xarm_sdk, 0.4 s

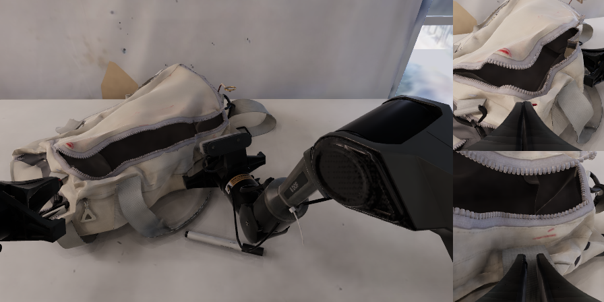R 482 12 48, 89 42 -18, 42 -91 1, 8. L 274 216 166, 89 -25 -38, -28 -96 -4, 0. Camera -6 -36 471, 76 3 -65, 3 -100 -1
right.set_servo_cartesian([481.8, 11.8, 48.2, 176.6, -79.8, 28.5])
right.set_gripper_position(71)
left.set_servo_cartesian([274.2, 216.3, 166.0, -174.4, -67.5, -21.7])
left.set_gripper_position(0)

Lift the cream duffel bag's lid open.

right.set_servo_cartesian([480.0, 11.6, 41.1, 177.6, -78.1, 27.3])
right.set_gripper_position(66)
left.set_servo_cartesian([328.9, 201.6, 156.8, -174.4, -67.3, -21.6])
